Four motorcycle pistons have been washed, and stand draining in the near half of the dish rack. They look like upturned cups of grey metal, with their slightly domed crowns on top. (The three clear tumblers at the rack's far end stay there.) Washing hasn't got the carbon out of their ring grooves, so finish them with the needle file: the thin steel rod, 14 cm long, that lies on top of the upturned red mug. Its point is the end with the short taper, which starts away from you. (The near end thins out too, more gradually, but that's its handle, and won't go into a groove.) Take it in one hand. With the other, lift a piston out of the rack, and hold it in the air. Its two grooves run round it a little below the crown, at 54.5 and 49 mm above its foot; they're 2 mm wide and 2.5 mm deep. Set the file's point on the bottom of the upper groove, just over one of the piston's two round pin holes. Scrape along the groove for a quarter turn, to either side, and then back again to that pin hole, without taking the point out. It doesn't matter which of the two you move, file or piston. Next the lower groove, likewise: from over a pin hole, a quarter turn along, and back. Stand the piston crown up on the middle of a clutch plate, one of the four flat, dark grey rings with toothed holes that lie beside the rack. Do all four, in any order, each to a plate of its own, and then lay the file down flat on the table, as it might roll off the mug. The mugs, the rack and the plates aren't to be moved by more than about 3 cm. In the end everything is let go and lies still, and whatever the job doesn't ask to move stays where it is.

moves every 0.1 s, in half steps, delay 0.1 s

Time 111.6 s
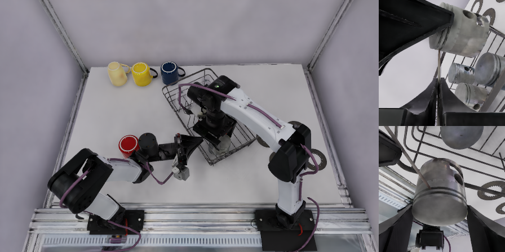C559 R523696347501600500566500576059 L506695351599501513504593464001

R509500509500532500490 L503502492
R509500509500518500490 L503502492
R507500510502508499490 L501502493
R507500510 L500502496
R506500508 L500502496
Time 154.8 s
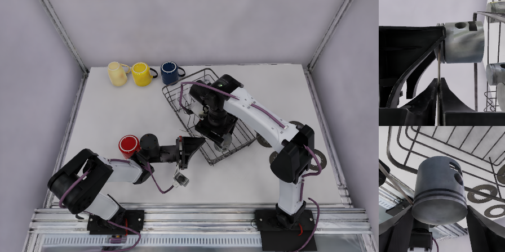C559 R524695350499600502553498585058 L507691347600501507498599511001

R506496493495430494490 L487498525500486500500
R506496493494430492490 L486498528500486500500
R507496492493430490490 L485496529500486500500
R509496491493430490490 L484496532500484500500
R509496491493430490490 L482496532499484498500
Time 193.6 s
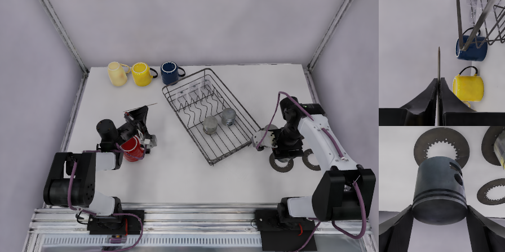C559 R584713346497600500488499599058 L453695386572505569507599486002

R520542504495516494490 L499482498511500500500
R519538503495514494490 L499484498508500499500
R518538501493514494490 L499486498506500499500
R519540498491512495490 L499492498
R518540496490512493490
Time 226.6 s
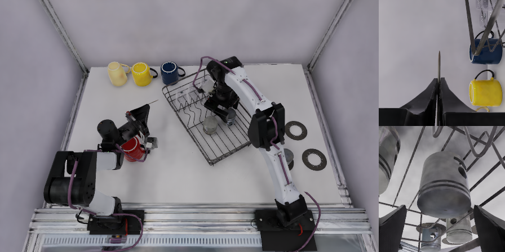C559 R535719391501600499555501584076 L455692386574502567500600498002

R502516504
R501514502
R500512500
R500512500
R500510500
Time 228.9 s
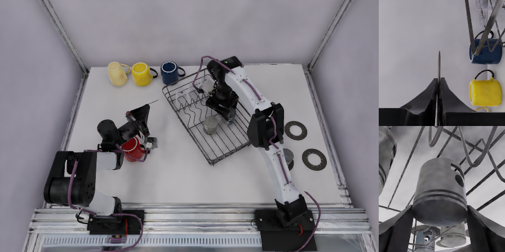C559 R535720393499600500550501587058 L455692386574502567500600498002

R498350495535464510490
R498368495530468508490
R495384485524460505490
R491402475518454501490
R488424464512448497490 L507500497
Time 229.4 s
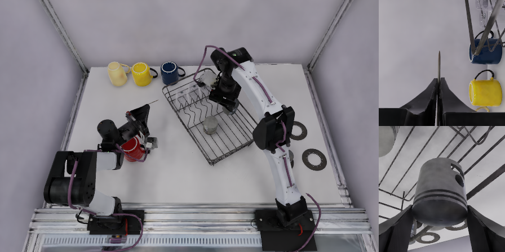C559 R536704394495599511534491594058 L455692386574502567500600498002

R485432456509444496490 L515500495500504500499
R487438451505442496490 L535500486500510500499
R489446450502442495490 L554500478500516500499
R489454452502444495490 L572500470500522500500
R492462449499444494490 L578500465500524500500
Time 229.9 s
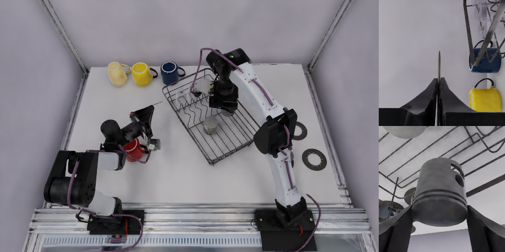C559 R533700389496600509503491600058 L461692384578502562500600498002

R494460457503456497490 L558500472500518500499
R492456462504458500490 L556500468500518500499
R492456464504460500490 L559500465500520500499
R493458466503462501490 L557500466500520500499
R492460462503460501490 L566502457500522500499
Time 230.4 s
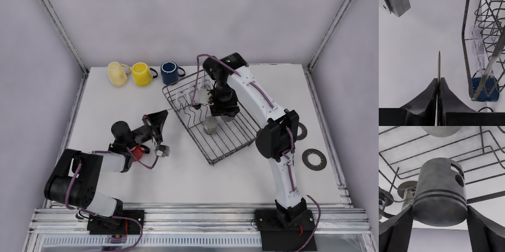C559 R532700384498600504478496598058 L475692377587501550499600498002

R491462456502458499490 L565502453500522500499
R493462455502460499490 L558502458500520500499
R489460452503458501490 L557502452500522500499
R490462449500454500490 L560502449500522500499
R495466454500462500490 L547502459500518500499
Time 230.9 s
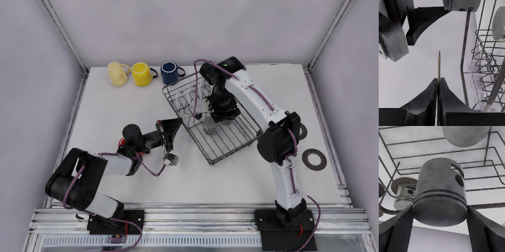C559 R530699379500600501458499591058 L488692368593501536499600498002

R491468451500458500490 L543502459500516500499
R492470444497454499490 L539502460500516500499
R491472436500448500490 L533502465500514500500
R487470433503444501490 L528502470500512500499
R492468449504456505490 L514502483500506500499
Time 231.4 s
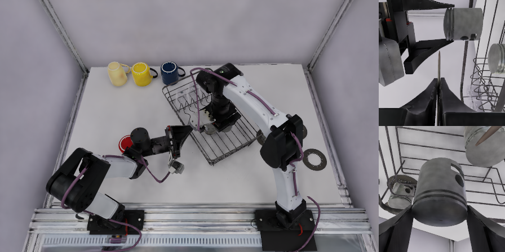C559 R528700372503600497436505577058 L498691360597501524499600498002

R486466460508462507490 L505502491
R483472468508466507490
R483478466507468506490
R486478469505472506490
R482474475507480506490
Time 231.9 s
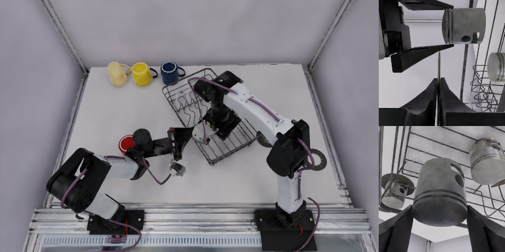C559 R525699366504600497421505562058 L499691358598501522499600498002

R485474482507488506490
R482474484505492506490
R479474483505494506490
R478474486505494506490
R483474488505496506490
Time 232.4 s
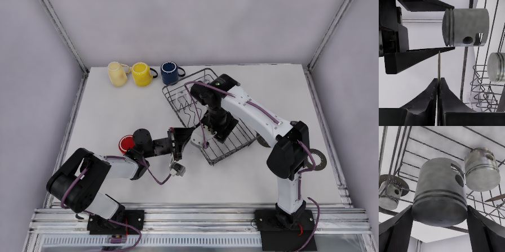C559 R523699364503600498418504557058 L499692358598501522499600498002

R487474491505498506490
R492476493504500505490
R492476493504500505490
R492476493504500505490
R494478492504500505490
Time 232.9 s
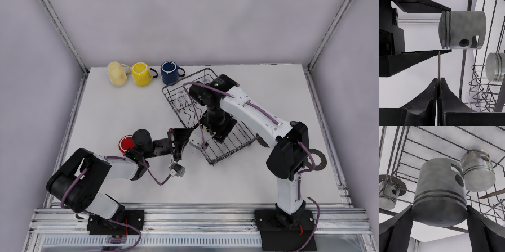C559 R521698364503600499417503556058 L499692358598502522499600498002

R496482491
R500484491
R504484494
R505486496
R505486496
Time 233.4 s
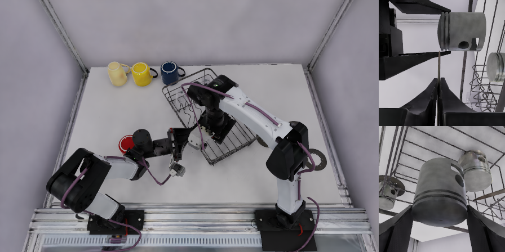C559 R520697363502600499417502556058 L499692358598501522499600498002

R503490497
R502496499
hold
R498506501
R498504501
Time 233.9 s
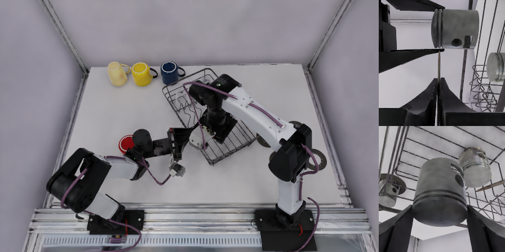C559 R521695362501600501417500556058 L499692358598501522499600498002

R499504503
R498504501
R498504501
R498504501
R499504503
R498504501
R498504501
R498504501
R498504501
R493504494500504500490 L502500499
R488504488500508500490 L504500498
R486504484500508500490 L506500495500502500499
R486504484500508500490 L509500491500504500499
R489504490500506500490 L509500491
R492504493 L509500491
R493504494 L509500491500504500499
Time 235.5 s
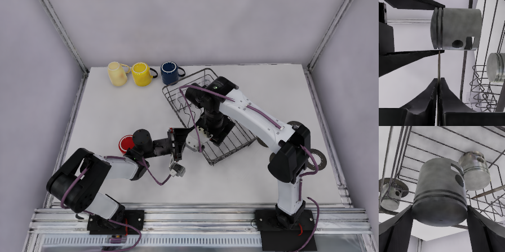C559 R519695360501600501419500559058 L499692358598501521499600498002

R493504494 L507500492
R493504494 L505498496503502501499
R496504495500502500490 L505498496
R497504497 L505498496508502503500
R497504499 L505498496512502503500
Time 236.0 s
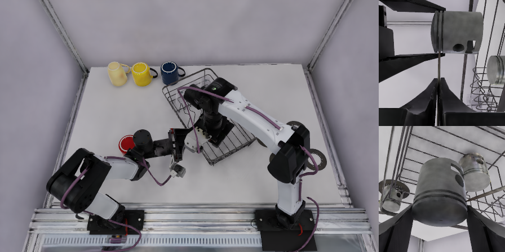C559 R518695359501600501420500560058 L500691357598501520499600499002

R497504497 L505498496515502504499
R497504497 L505500496515502504499
R497504497 L505500496515502504500
R497504499 L505498496515502504499
R497504499 L505500496511502504499
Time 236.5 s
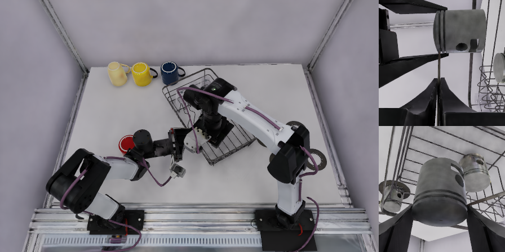C559 R518695359501600501420500560058 L500690357598501521498600506002

R499504498 L505502496508502503499
L505504498496502500499
L505508498486502498499
R501504497 L505508498487502499499
L505508498488502499499
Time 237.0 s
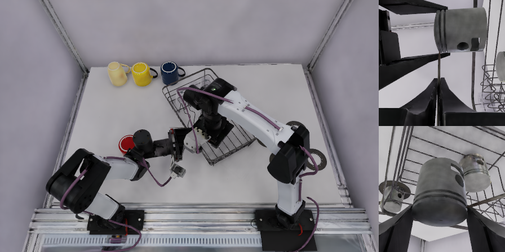C559 R518695359501600501420500560058 L500690357598501521498600508002

L505506498491502500499
L505506498494502501499
L505506498494502501499
L505506498
L505504498
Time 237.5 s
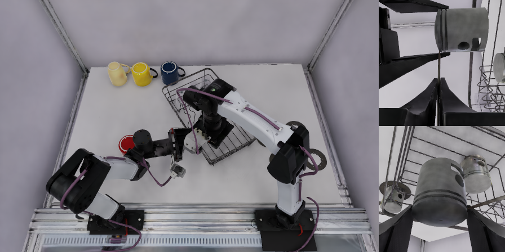C559 R518696358501600500420501560058 L500690357598501521498600505002

L504504498
L504504498
L504504498
L504504498
L504504498
L502504499
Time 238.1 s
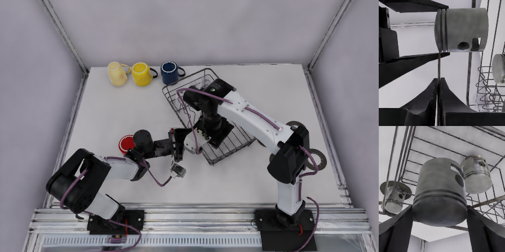C559 R518696358502600500420501560058 L500691357598501521498600504002

hold
hold
hold
hold
hold
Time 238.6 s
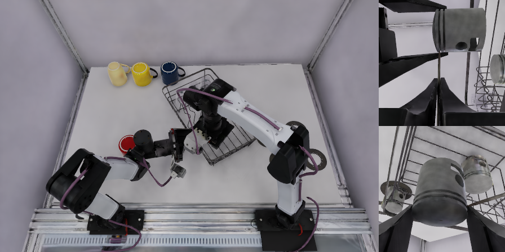C559 R518696358502600500420501560058 L500691357598502520498600503002

hold
hold
L499496503
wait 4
R503498501500502500490
R503498501500504500490
R505498498500518500490 L504496498
R506498493500532500490 L505498496502502499499
R508500490498546501490 L507498492
R510498489500556500490 L508498490502502499499
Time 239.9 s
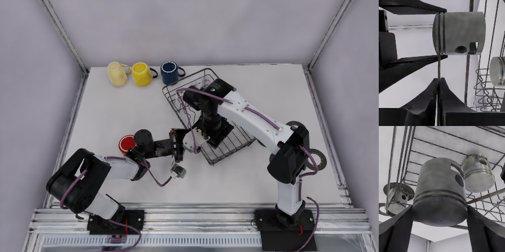C559 R518696358501600500425501566058 L501691356598502519498600503002

R509500487500562500490 L508498490502502499499
R509500485501564502490 L508498488502502499499
R509500487501566502490 L508498490502502499499
R509500487501566502490 L507498490502502499499
R509500485498566501490 L507498490
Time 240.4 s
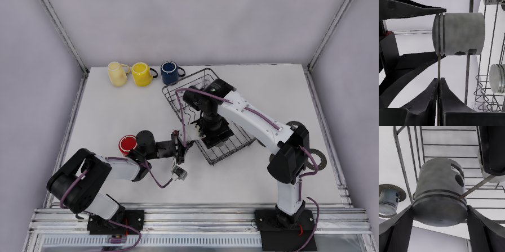C559 R521696355501600500451501587058 L503691354599502516498600503002

R508500483498564501490 L507498490502502499499
R507498486498564501490 L507498490
R506500489500564500490 L507498490502502499499
R506500489501564502490 L507498490
R505498491501564502490 L505498491502502499499
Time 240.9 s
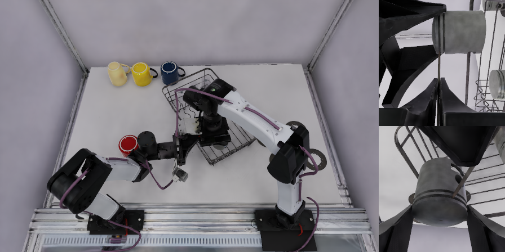C559 R522696352502600500484501599058 L504691352599502514498600503002

R506498493501564502490 L505498491
R506500495501564502490 L505498491
R506500495501564502490 L505498491502502499499
R505498498501564502490 L504498494
R504500498501564502490 L504498494
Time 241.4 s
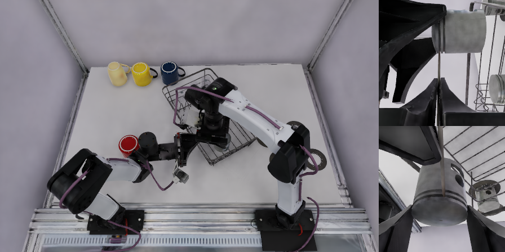C559 R523696350502600499519500598058 L505691351599502512498600503002

R504498498501562502490 L504498494
R502498499501562502490 L502498495
R502498499501562502490 L503496497504500498499
R501500502501562502490 L501498497
R499498503501560502490 L501496497
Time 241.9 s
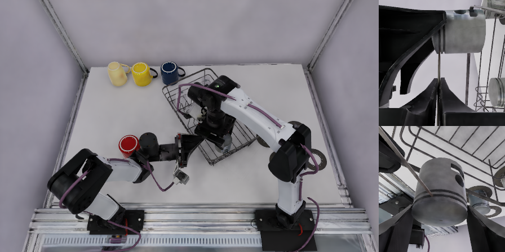C559 R524696348502600499551500586058 L506692350599502510498600503002

R500498504501554502490 L499496498
R500498504501546502490 L499494498
R501498506501530502490 L499496498
R501498508501518502490 L499496498
R501498508501510502490 L498496501
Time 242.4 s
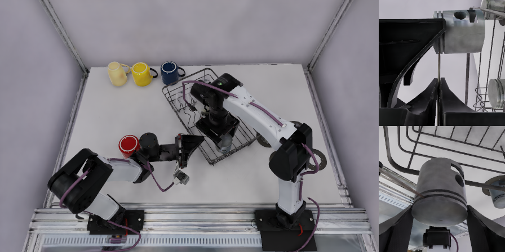C559 R525696348502600499571499570058 L507692349599502510498600503002

R501498506501506502490 L498496501
R501498506 L498496501
R501498506 L498496501
R501498506 L498496501
R499498507 L497496499
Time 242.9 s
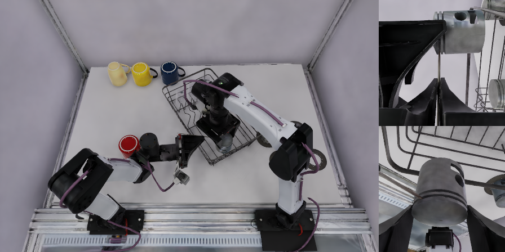C559 R525696348501600499573500569058 L507692349599502510498600503002

R498498505 L497496499
R500500504 L497498499
hold
hold
hold
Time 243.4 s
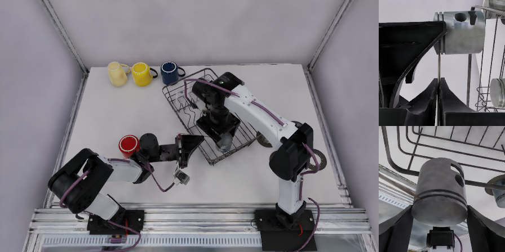C559 R525695349500600499573500568058 L506691349599501511498600504002

hold
R501502502499490498490 L498500501498500501499
R501502502499482498490 L499500503
R501502502499470498490 L497500503
R501502502499460498490
R498502501499448498490 L497500503
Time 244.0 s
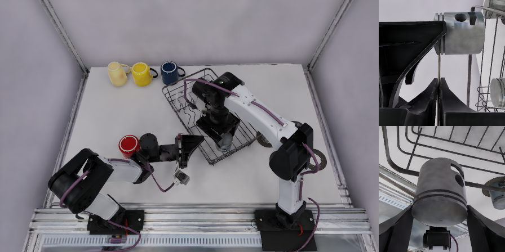C559 R525695349500600499570500572058 L506691349599501511498600504002

R496502500499440498490
R493502499499434498490 L497500503496500502500
R492502497499430498490 L497500503
R491502500499428498490 L496502506
R492502501498428496490 L494502507496498502500
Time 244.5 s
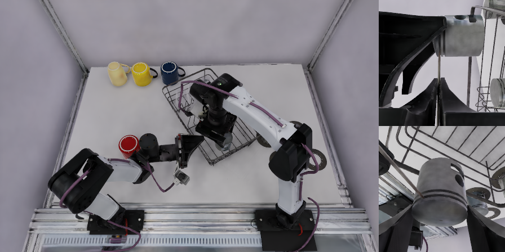C559 R525695351500600500545500589058 L506691349599501511498600504002

R493502503498428496490 L493500510
R490502502498428496490 L492502510
R488502503499428498490 L491502513496496502500
R486502504499428498490 L489500514
R486502504499428498490 L489502514496496502500
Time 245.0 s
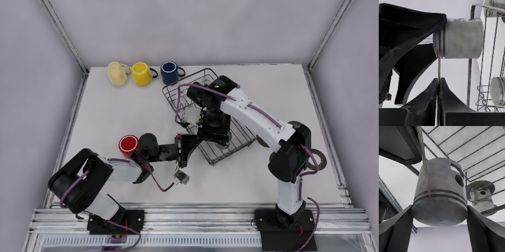C559 R524695352501600501510499600058 L506691350599501512498600504002

R485502505497428497490 L488502517496494502500
R484502503497428497490 L488502517496494502500
R484502503497428497490 L486502517496494502500
R482502504497428497490 L485502520496494502500
R480502505497428499490 L483502521496492502500
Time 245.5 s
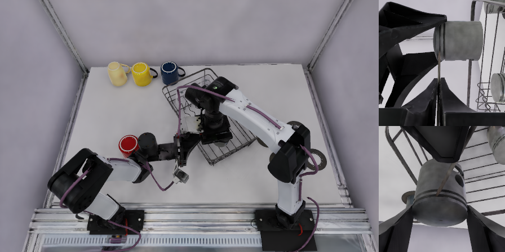C559 R523695355501600501473499596058 L505691351599501513498600504002

R480502505497428499490 L485502520496494502500
R480502505497428497490 L485502520496494502500
R480502505497428497490 L483502521496494502500
R479502503497428497490 L483502521496494502499
R480502505497434499490 L484502518496494502500
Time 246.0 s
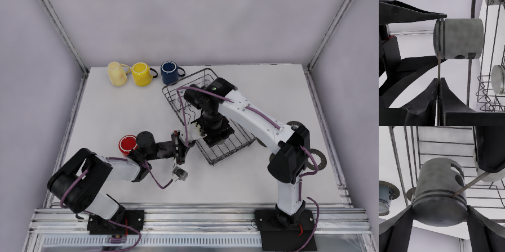C559 R520695358501600501440499580058 L503691354599501517498600504002

R482502504497438499490 L488502517496494502500
R487502499497456499490 L489504514
R489504496497472499490 L491504513
R491504491496484500490 L492504510
R493504490496490500490 L493504510
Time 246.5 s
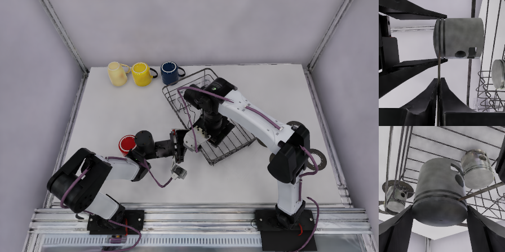C559 R519695359501600502423500564058 L501691355598501518498600504002

R493504490496490500490 L493504510
R493504490496492500490 L493504510
R493504490496492500490 L493504508
R494504492496494500490 L494504507
R495504494 L497504503
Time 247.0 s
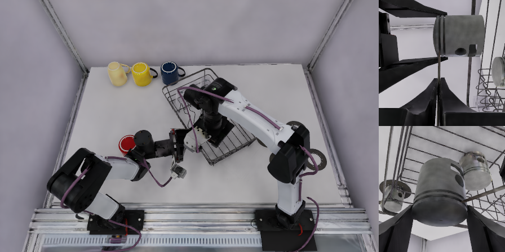C559 R518695359501600501421500561058 L501691356598501520498600504002

R498502496
L502504499
L504504498
L504502498
hold
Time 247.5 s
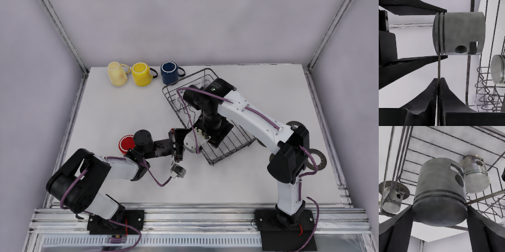C559 R518696359501600500420500560058 L500691357598502520498600503002

hold
hold
hold
R505498511502490499490 L498498505499498498500
R510498522502478499490 L492498510
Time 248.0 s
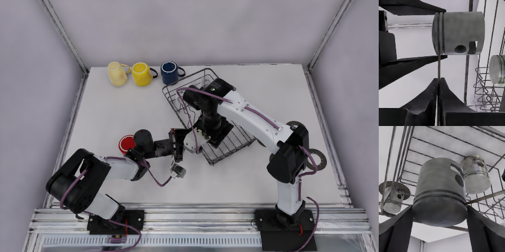C559 R518696358501600500420501560058 L500691357598502520497600503002

R510498522502478499490 L492498510499496498500
R513498525503482501490 L487498515500494500500
R519498527503490501490 L486498517500494500500
R518498525503494501490 L486498517500494500500
R517498523 L489498514501494497500
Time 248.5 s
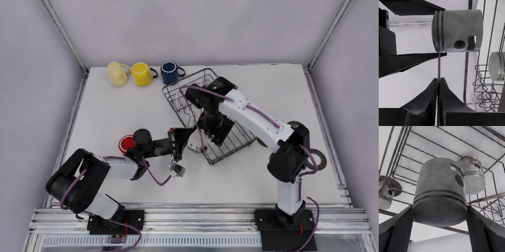C559 R519696360501600499414501550058 L499692358598502521497600502002

R515498519 L492496510
R512498517 L493496508
R510498513 L493496508
R510498508502512499490 L495502504489498494500
R511498504502522499490 L500506500474498492500
